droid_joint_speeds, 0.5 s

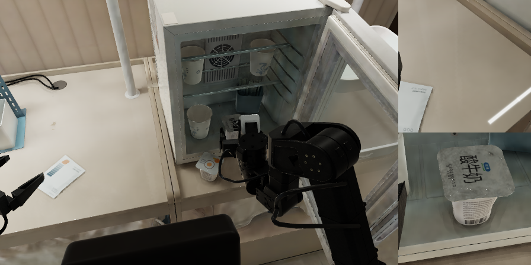R joints 24 131 -26 -88 -30 6, 445 -231 156, 97 -12 -21, -12 -99 0, 84. L joints 7 99 -18 -64 -44 9, 344 256 260, 78 -59 -20, -60 -80 0, 91. Camera -50 -19 731, 66 -14 -74, -20 -98 0

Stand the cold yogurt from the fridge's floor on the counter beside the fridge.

[-0.08, 0.12, -0.22, 0.32, 0.10, 0.09, 0.08, 0.00, 0.00, 0.00, 0.00, 0.00, 0.00, 0.00]
